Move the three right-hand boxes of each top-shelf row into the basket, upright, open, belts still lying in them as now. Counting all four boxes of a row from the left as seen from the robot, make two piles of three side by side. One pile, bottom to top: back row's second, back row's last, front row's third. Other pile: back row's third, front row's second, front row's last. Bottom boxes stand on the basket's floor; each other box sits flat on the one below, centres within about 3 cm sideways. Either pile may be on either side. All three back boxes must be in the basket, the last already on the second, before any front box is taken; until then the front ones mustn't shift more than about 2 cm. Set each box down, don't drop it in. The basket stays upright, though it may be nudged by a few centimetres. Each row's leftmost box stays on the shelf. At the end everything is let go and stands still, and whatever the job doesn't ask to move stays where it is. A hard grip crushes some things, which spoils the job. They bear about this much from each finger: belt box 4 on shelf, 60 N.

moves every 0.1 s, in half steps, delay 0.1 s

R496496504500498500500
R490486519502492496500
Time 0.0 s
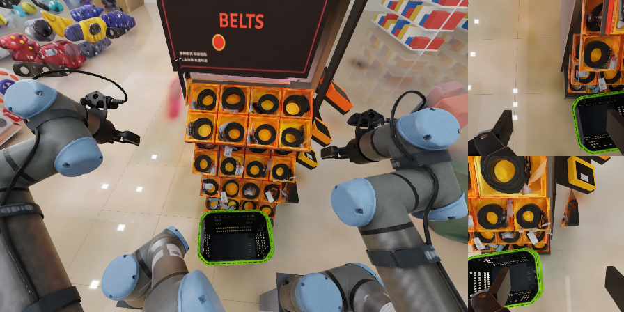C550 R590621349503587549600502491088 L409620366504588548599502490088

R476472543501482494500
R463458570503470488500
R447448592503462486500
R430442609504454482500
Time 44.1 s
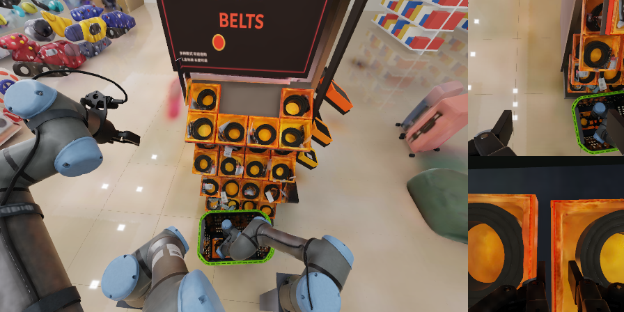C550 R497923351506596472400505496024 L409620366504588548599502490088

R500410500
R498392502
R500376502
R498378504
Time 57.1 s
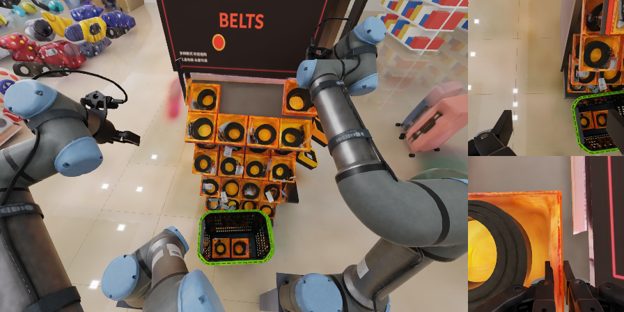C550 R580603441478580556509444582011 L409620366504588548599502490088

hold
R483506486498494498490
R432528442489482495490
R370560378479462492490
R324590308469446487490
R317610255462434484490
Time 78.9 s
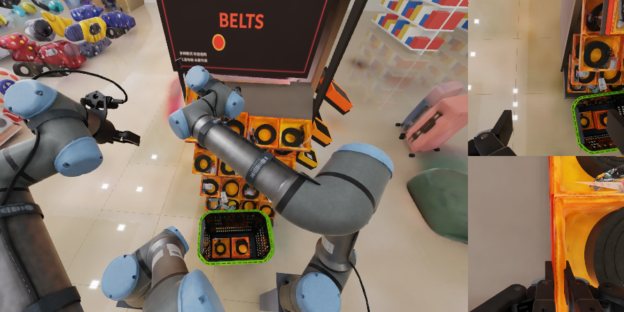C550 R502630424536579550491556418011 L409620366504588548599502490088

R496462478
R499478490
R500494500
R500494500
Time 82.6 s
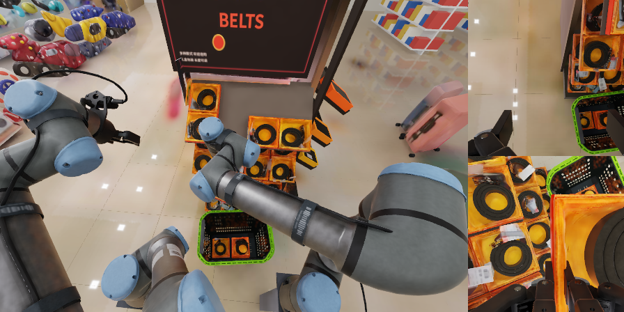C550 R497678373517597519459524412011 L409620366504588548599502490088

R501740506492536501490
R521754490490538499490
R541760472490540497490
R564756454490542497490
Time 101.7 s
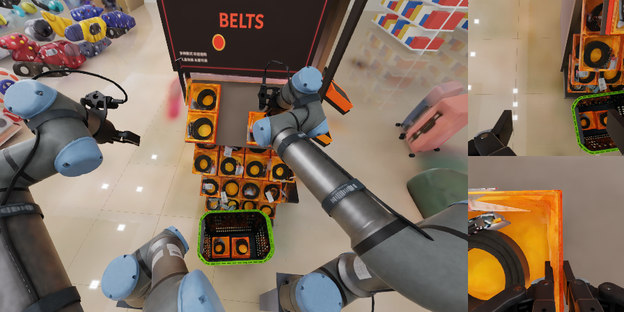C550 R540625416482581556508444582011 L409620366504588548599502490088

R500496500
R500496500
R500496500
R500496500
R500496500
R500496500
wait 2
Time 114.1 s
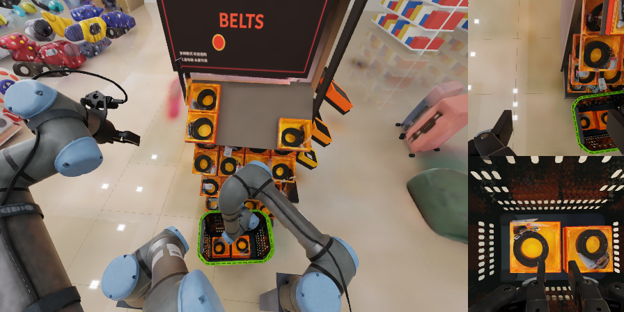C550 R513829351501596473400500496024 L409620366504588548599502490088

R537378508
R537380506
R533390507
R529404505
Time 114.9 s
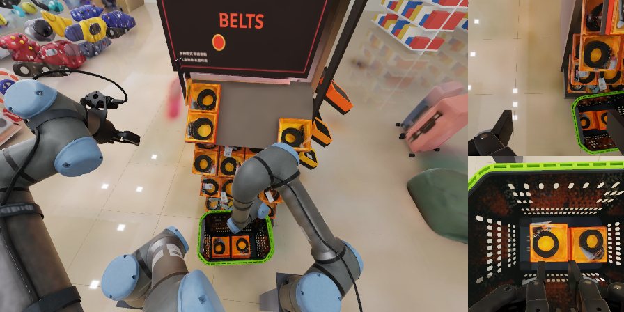C550 R523798353501596473400500496024 L409620366504588548599502490088

hold
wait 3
R510472497502496498500
R520444496502490496500
R534406495505484493500
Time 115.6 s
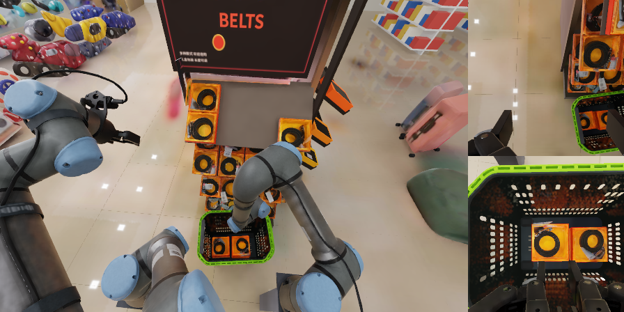C550 R525793353503596474400501494024 L409620366504588548599502490088

R538390496505480493500
R544378494507478491500
R542378494507476491500
R544378494509476491500
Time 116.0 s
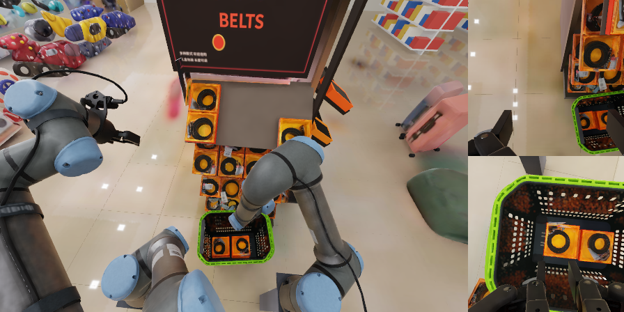C550 R531775352510597477402506483024 L409620366504588548599502490088

R542378494509476491500
R542378494507474491500
R542378494507474491500
R544378494507472491500
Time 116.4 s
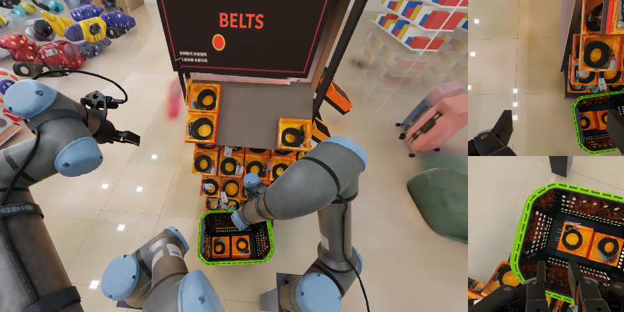C550 R540749351519597485407513466024 L409620366504588548599502490088

R542378494509472491500
R542378494509472489500
R542378494509472489500
R544380494509472489500
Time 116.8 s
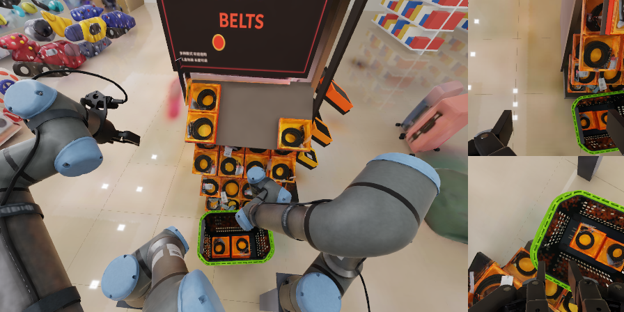C550 R548727350528596495415522451024 L409620366504588548599502490088

R542378494509470491500
R542378496509470491500
R542378496509470491500
R542378500509472489500
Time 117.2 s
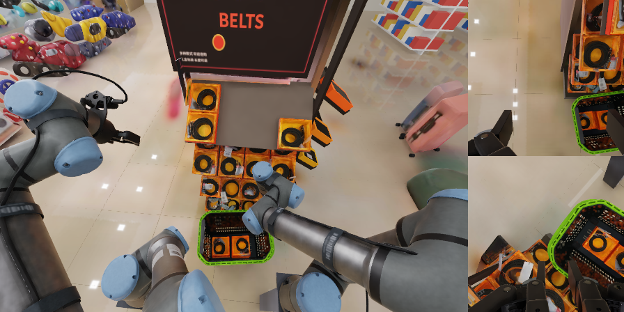C550 R555708349533594505426529439024 L409620366504588548599502490088

R541378504509472489500
R538378516509472489500
R537380525509470491500
R536382539509472491500
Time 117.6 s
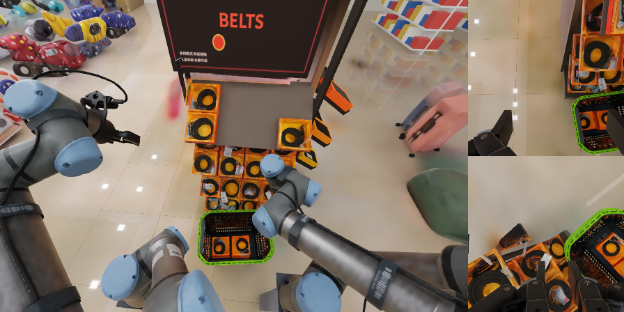C550 R562686350537592516440537429024 L409620366504588548599502490088

R535386549509472491500
R531392565509472489500
R528398576509472489500
R523408588509474489500
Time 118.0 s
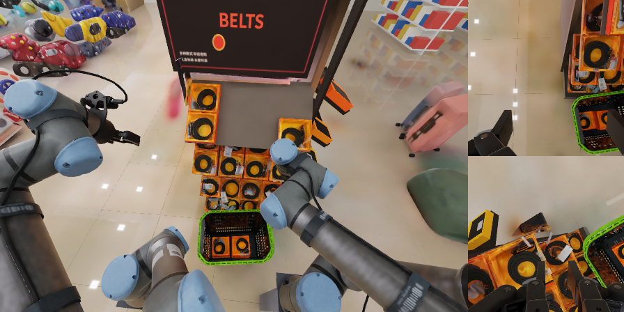C550 R569663362539587530458545421024 L409620366504588548599502490088

R520414597509474491500
R516424605507474491500
R515428609507476491500
R513432611507478491500
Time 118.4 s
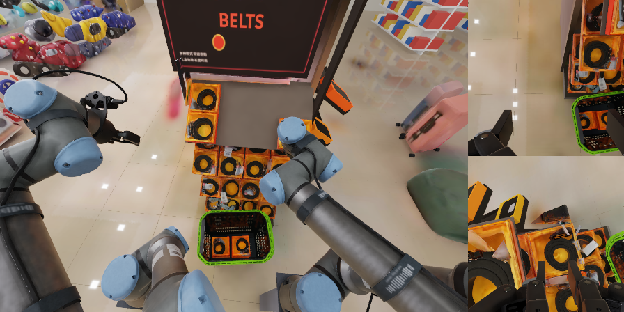C550 R572650378538584539472551419024 L409620366504588548599502490088

R513432611507478491500
R513432611507478491500
R511434611507478491500
R509442596504486496500
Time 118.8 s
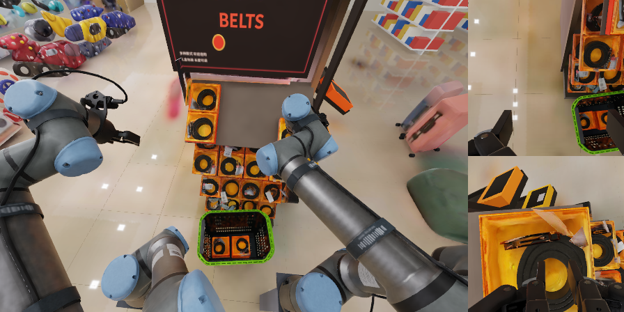C550 R575636400536579549488556418024 L409620366504588548599502490088

R508452582502494498500
R505468556
R504480540
R502492518
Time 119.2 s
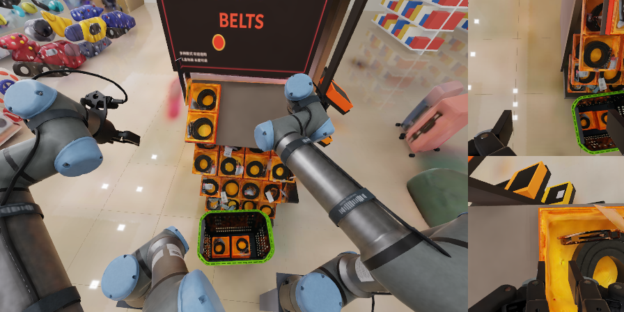C550 R576629411536578551491557419024 L409620366504588548599502490088

R499498508
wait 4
R501506508
R502514516
R504518522
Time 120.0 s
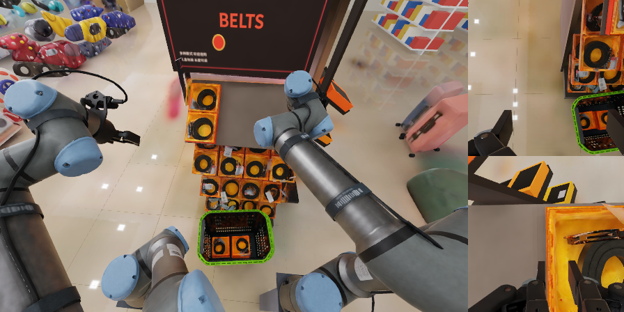C550 R576629414535579551491557418024 L409620366504588548599502490088

R504516520
R504514518500498500500
R501514514
R501514512
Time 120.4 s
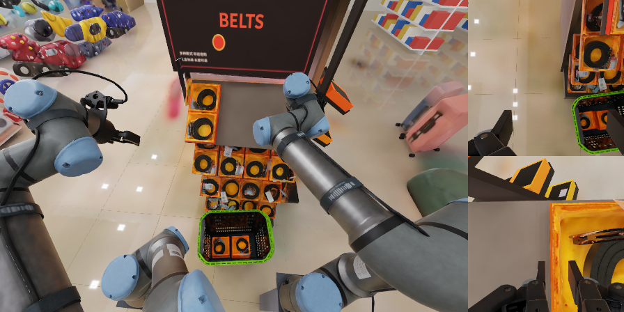C550 R576632417535579551491557418024 L409620366504588548599502490088

R503514508
R503510506
R503510506
R503510506
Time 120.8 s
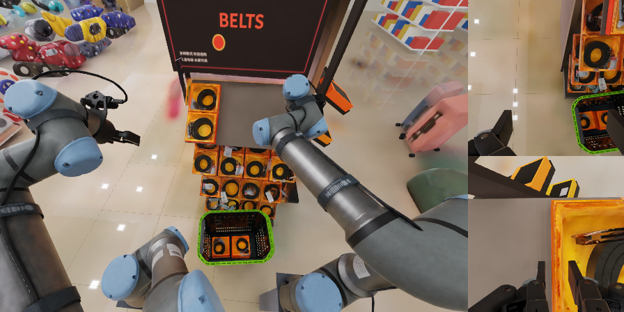C550 R576634418535579551491557418024 L409620366504588548599502490088

R503512506
R503510506
R503510506
R503508506
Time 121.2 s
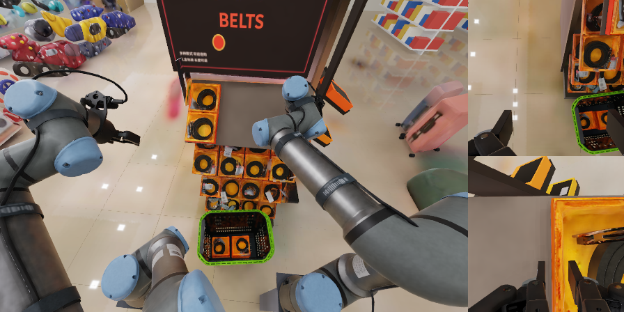C550 R577636420535579551491557418024 L409620366504588548599502490088

R502504502
R502504502
R502504502
R502506504
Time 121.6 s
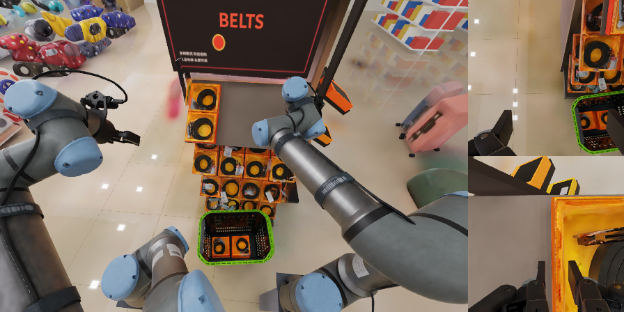C550 R577636420535579551491557418024 L409620366504588548599502490088

R500506504
R502506504
R502506502
R502506504
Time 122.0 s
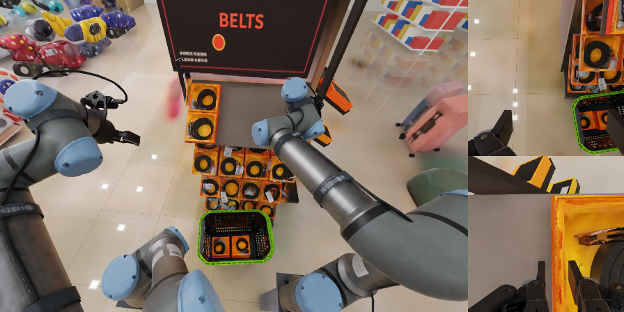C550 R577637421535579551491557418024 L409620366504588548599502490088

R500506502
R502506504
R502504502
R502506504
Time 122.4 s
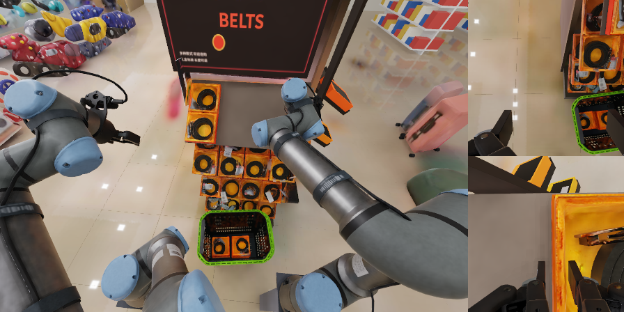C550 R577638421535579551491557418024 L409620366504588548599502490088

R500506502
R502504502
hold
hold
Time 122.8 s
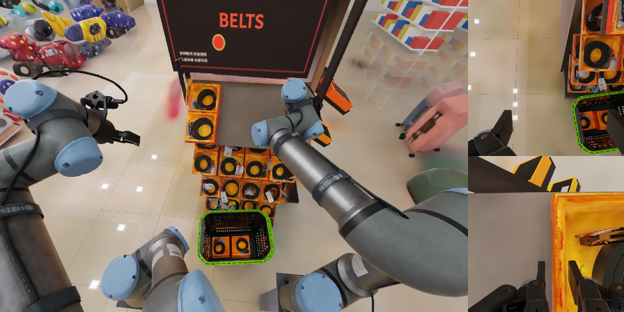C550 R577638422535579551491557418024 L409620366504588548599502490088

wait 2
R500500502500500500477
R500498504500500500477
R500492500500500500478
R499486494500500500490
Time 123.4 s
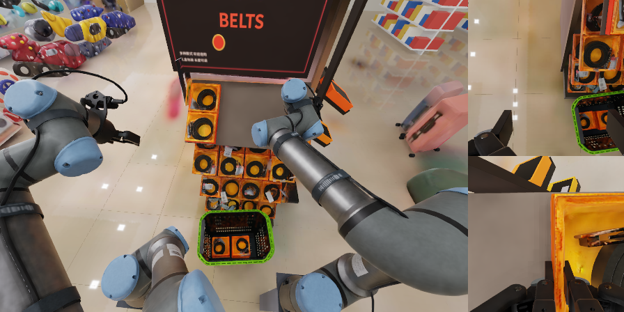C550 R577638422535579551491557418011 L409620366504588548599502490088

R498474482500500500490
R496460476500500500490
R495444466
R494436460
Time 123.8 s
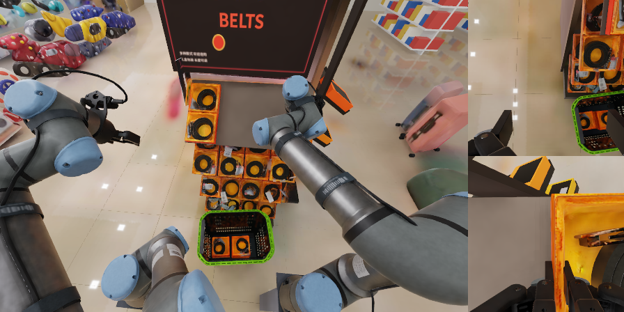C550 R577633418535579550492556418011 L409620366504588548599502490088

R494436460
R495442464
R496464478
R499482490
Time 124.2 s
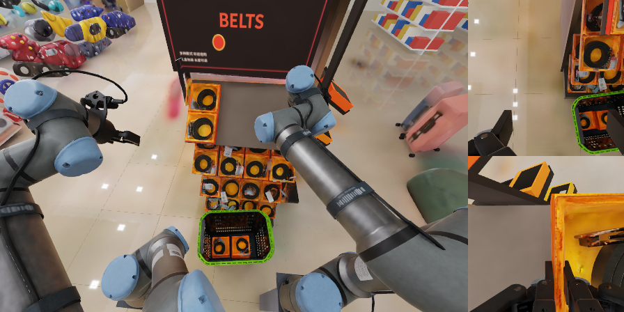C550 R576624412535579550492556418011 L409620366504588548599502490088

R500494498
R500496500
R500496500
R500496500
R500496500
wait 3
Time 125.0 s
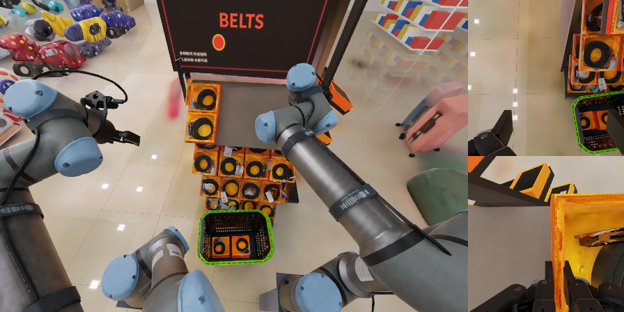C550 R575623412535579551492557418011 L409620366504588548599502490088

hold
R480512478498498500490
R432544420488496499490
R386586342478490496490
R374618285473488491490
R405626272475486486490
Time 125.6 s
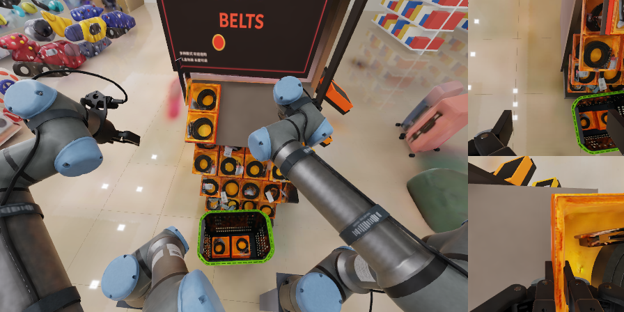C550 R559635388534583544497547412011 L409620366504588548599502490088

R448612302480490484490
R481578369488492485490
R496538440495496492490
R501510486
